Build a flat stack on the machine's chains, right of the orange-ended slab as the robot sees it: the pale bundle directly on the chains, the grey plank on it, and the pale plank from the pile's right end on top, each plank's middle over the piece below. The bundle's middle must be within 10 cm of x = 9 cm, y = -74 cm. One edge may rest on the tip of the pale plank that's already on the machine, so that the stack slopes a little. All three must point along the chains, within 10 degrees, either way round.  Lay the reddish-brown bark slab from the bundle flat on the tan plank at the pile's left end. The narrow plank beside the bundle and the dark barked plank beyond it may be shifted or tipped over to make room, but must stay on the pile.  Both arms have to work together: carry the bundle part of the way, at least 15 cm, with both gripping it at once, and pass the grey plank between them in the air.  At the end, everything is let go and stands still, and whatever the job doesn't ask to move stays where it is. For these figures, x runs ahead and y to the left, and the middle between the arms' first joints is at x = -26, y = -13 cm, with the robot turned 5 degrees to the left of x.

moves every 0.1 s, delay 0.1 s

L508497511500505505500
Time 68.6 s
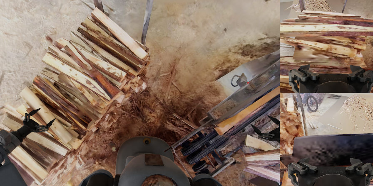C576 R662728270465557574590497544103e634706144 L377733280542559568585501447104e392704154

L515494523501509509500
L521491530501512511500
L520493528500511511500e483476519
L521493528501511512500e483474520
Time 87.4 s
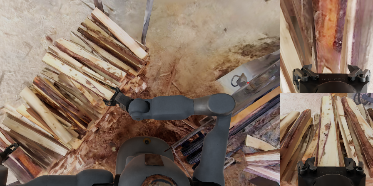C576 R452745309435564541553499585076e590674279 L308774224482597514438500421093e388638209

R510496492 L501463505
R521491487500499500490 L506467507
R527492484 L511471514
R526494485500498500490 L514474520e517480517
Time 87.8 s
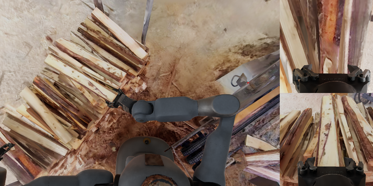C576 R459744305435565540552500585075e595673277 L309760227482597514438499421093e393630211

R524495486 L517481525500499499500e517483522
R523495487 L519486525
R521496486501498501490 L520489527
R520496487 L520489528500499499500
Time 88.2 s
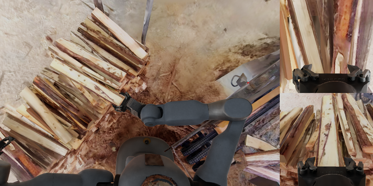C576 R468744299434565538551500586075e605672273 L316752237482597513439500421093e400623217

R519495488 L521490529e517489521
R518495488 L521490529500499499500e518490524
R517496490 L521491528
R515496491501499500490 L520491527499499499500
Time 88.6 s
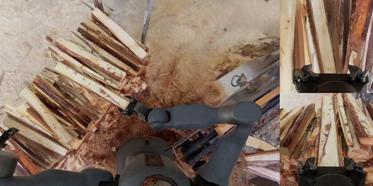C576 R476744295434565538550500587075e613671269 L324748248482597513441500419093e407618224

R514496491 L520490528
R514496491 L520489529
R512497492500499501490 L520490528499499499500e520494523
R511497493 L520490528e521495524
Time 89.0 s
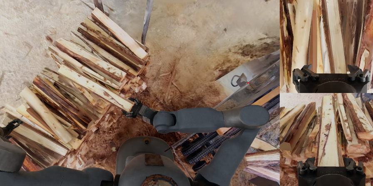C576 R481744291434565538549500587075e618671265 L332743259483598513443501418093e414615229

R509499494 L519490528
R508500495 L519490527499499500500
R507501495500499500490 L519490528
R507502495 L520490528
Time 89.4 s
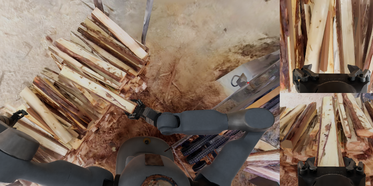C576 R484744290433564537549500587075e622671263 L339738271482598512444500417093e422613237

R506503495 L520491528500500499500
R505504495 L520491528
R504504496 L519492528499499499500
R504504496 L520491529
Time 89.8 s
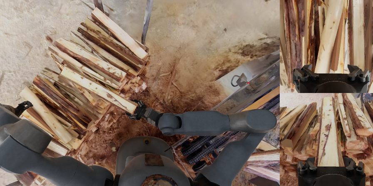C576 R485744289433564538549500587075e623671262 L347735280483598511445500416093e428612240

R504504496 L521493529
R503504496 L524493531502499499500e495494484
R503504496 L524495531
R503504496 L524496529
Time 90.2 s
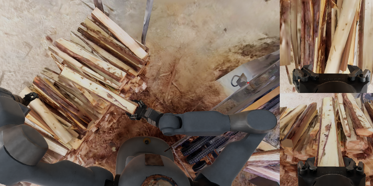C576 R485744289433564538548500587075e623671261 L357732292483598511447501415093e428609237

R503504496 L524498527499500500500e505500506
R503504496 L524499526e500500501
R503504496 L525499528500500499500
R503504496 L525500528
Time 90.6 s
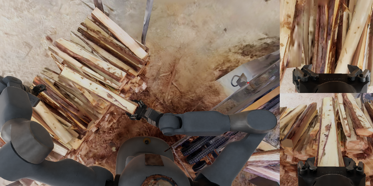C576 R485744289433564538548500587075e623671261 L367731302484598510448500415093e431609239

R503504496 L525501527500500500500e498502502
R503504496 L524502526e490502496
R503504496 L527501528501499499500
R503504496 L526500528
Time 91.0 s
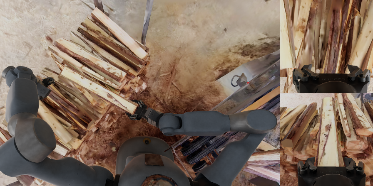C576 R486744289433564538548500587075e623671261 L377732312484598510449500414093e431611241

R503504496 L525501527e494506504
R503504496 L524501527500500500500e486507501
R503504496 L527500528501499498500
R503504496 L526500529
